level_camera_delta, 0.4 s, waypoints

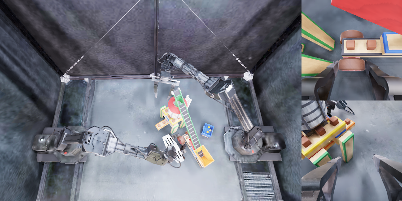R 45 923 419, -21 50 -84, -97 0 24, 54. L 147 1027 205, 45 72 53, 50 28 -82, 51. Camera 1056, -2 92 40, 100 2 0

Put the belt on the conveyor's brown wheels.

R499500500500500500501 L492494496500500499508
